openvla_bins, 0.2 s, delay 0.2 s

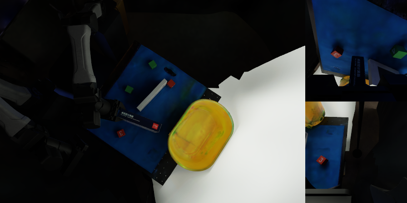R -299 209 931, 54 43 73, -54 84 -10, 74. L -116 59 939, 36 30 88, 26 -94 21, 29. Camera 1066, 0 -11 -99

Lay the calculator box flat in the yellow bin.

128 128 128 128 128 128 254 132 127 112 112 107 115 0
